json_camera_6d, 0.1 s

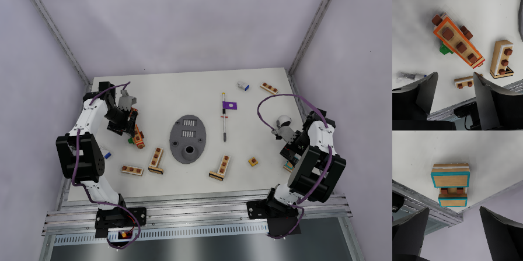R 442 124 961, 1 50 86, 66 -66 37, 91. L -302 11 1001, 24 33 91, 93 18 -31, 62. Camera 974, -1 -51 -86
{"right": {"position": [0.442, 0.124, 0.961], "rotation": [-0.755, -0.561, 0.340, 0.656, -0.657, 0.372], "gripper": 0.091}, "left": {"position": [-0.302, 0.011, 1.001], "rotation": [0.264, -0.927, 0.268, 0.934, 0.176, -0.312], "gripper": 0.062}}

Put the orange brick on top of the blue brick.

{"right": {"position": [0.442, 0.124, 0.961], "rotation": [-0.756, -0.560, 0.339, 0.655, -0.657, 0.374], "gripper": 0.091}, "left": {"position": [-0.309, 0.018, 0.997], "rotation": [0.442, -0.885, 0.145, 0.821, 0.334, -0.463], "gripper": 0.063}}
